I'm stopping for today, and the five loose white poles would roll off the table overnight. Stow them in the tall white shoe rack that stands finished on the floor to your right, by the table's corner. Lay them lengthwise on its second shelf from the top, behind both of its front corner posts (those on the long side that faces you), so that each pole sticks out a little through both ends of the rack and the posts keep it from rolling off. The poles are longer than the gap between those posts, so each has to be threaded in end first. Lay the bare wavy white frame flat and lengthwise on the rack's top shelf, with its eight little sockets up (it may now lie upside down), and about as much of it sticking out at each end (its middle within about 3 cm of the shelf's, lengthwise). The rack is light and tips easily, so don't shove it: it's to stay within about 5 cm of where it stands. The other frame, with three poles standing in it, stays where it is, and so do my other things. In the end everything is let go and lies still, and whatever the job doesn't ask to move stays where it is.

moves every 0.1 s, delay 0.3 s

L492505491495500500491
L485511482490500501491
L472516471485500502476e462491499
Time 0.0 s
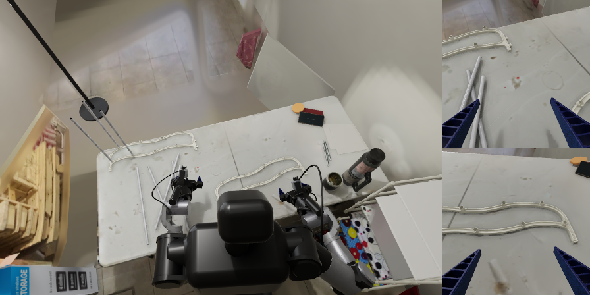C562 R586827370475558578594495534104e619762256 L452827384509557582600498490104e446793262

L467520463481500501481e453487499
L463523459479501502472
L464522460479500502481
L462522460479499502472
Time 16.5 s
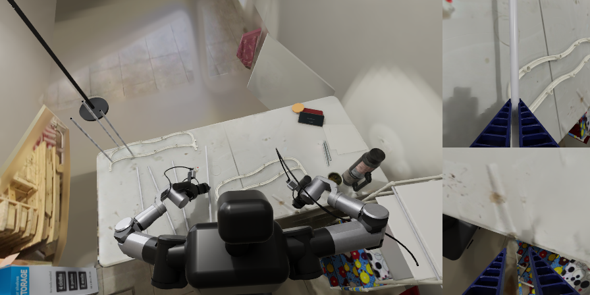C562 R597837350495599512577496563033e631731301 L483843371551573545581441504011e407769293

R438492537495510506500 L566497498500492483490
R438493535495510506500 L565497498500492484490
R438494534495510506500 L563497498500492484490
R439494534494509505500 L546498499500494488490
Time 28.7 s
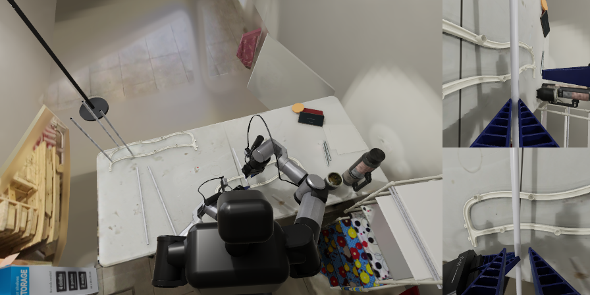C562 R533830381475597497592525532033e589753338 L535839371567544560544412516011e446793281

hold
hold
hold
hold
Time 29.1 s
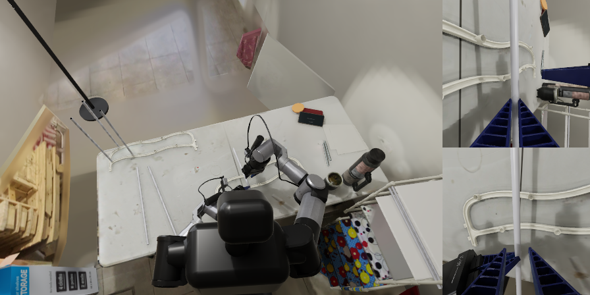C562 R533830381475597497592524532033e589753338 L535839371567544560544412516011e445793281

hold
R498508499
R495516499
R494524499
R494527498
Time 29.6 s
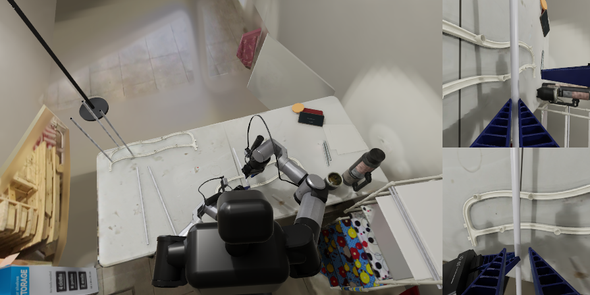C562 R533830381475597497592525532033e588754338 L535839371567544560544412516011e445793281

R497520498
R499512499
R501506501501500499467
R501504499500499499467
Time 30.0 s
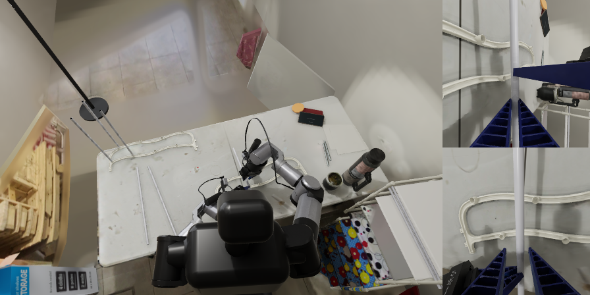C562 R530838381475597497591525532033e585757337 L535839371567544560544412516011e445793281

R500502499500499500481
R499501499500500500489
R499501499500500500490
R499501498500500500490
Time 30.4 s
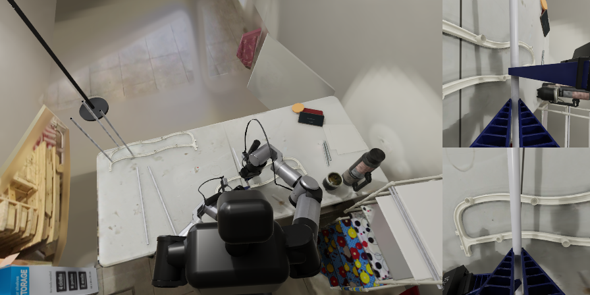C562 R530840381476597497592524532012e584758337 L535839371567545560545412516011e445793281

R499501499
hold
hold
hold
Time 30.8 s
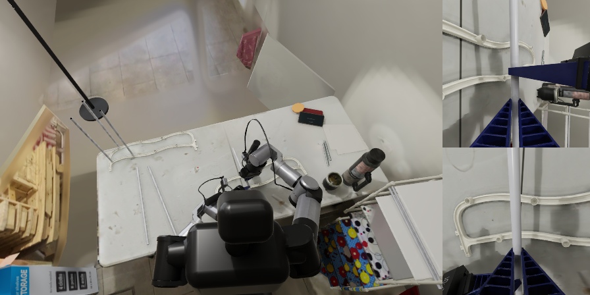C562 R530840381476597497592524532011e584758337 L535839371567545560545412516011e445793281

L501500500500500500524
L500500500500500500524
L500500500500500500518
R502499502 L499502500
R502499502 L499502500
R502500501 L499502500
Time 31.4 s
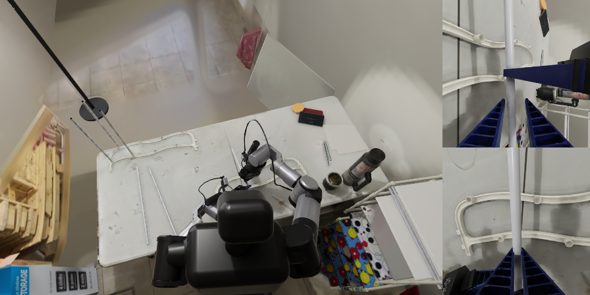C562 R529841380476597497591524533011e584758337 L535838371567544560544412516032e445793281

R502500501
R515496494501498498490 L490495492
R529493488502497497490 L482489485
R548490479502495494490 L462487481499499503500
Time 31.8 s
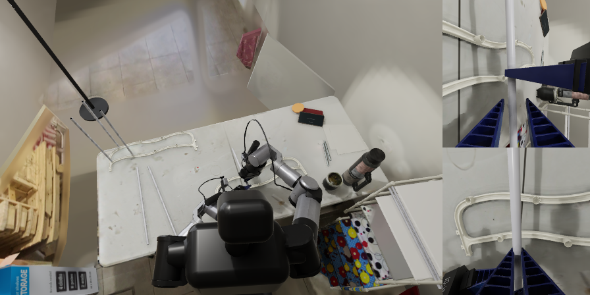C562 R530841380476597497591524533011e585757336 L535839371567544560544412516033e445793280

R558487473503493492490 L447487480498499507500
R564485471504493491490 L435496487496498512500
R562485470503493492490 L433502495494498515500
R562485470503493492490 L430505499494498517500
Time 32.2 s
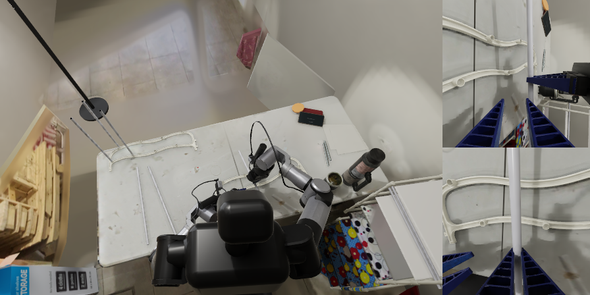C562 R545837375482598499591517538011e597755332 L524835365565548559548414517033e437792274

R563485470504493492490 L429505499494497517500
R562485471504494491490e535472460 L429506498494497517500
R563485471504495490490e530468460 L429507498494498517500
R562485471505496489490 L430507498494498517500e479484500
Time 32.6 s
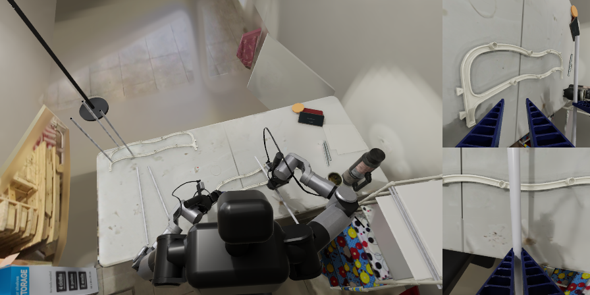C562 R572831365494600504588503547011e617745320 L495837361551567555565429527033e422786269

R563484471505497488490 L429507499494497518500e482485501
R563484471505498488490 L428507498494497518500
R564485472506499488490 L428507498494498517500
R564485470506500486490 L428508498493497517500
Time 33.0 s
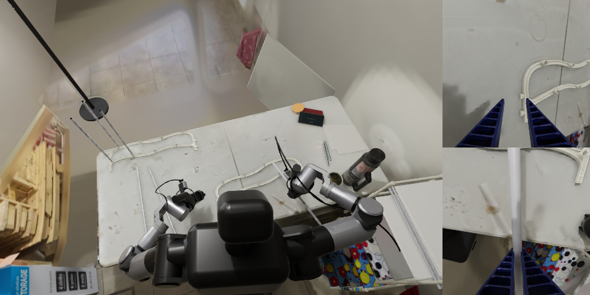C562 R599825354509599512584486552011e629730305 L466841358530582548579450535033e411778270

R564486468506501485490 L427508499493497518500
R563486468506502486490 L429507499494498518500e492490506
R564486467506503486490 L429508498494497517500e495493505
R565487467506503485490 L448506498495497512500
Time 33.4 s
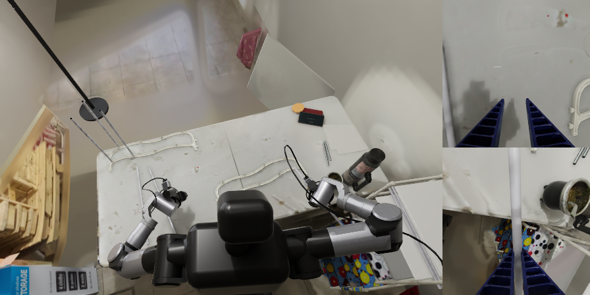C562 R627818346527593523579465550011e631707294 L436844356507592540587476542033e403770271

R565488467506503485490 L464503499497498509500
R565490468506503485490 L484501500499499504500
R566492469506503485490 L495502499
R564499469506503485490
